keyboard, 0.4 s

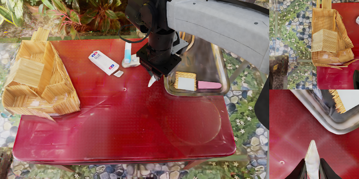R 63 481 290, 2 100 -3, 74 -4 -67, 18. L -364 250 223, -2 88 47, 100 1 3, 98. Camera 568, 0 89 45, 100 0 0

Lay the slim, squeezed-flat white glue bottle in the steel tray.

R> d71 f8 w63 q8 l1 x2
